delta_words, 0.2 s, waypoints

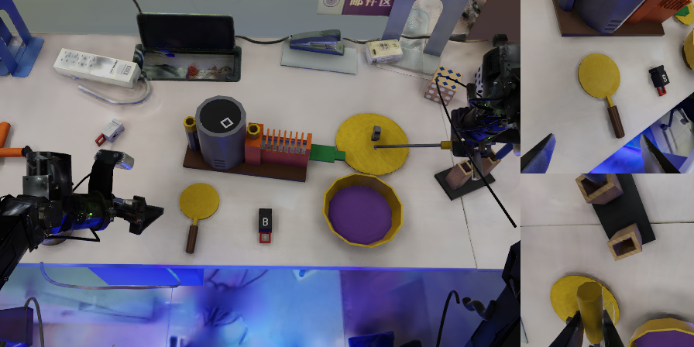R 372 706 444, 3 97 25, -5 25 -97, 15. L -199 736 324, 59 71 37, 80 -47 -38, 75. Camera 840, 1 88 47, 100 -1 0

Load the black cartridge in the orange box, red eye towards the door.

R right 0 tipaway 0 close 15 L right 31 down 4 away 2 tipaway 7 cw 10 tipright 1 open 1
